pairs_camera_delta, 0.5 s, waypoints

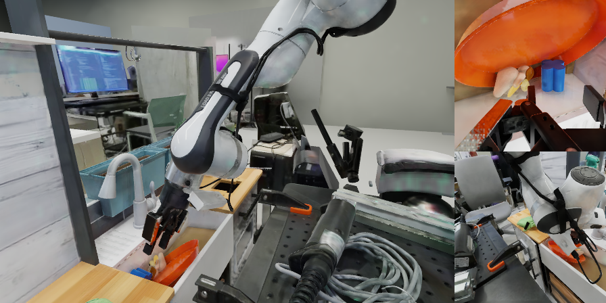R -174 233 631, -38 93 3, -36 -11 -93, 56. Camera 518, 0 -96 -29

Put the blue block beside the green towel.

position x=-26 y=+57 z=+0 rotation rx=-0.2 ry=-2.4 rz=-0.7 grip=-7
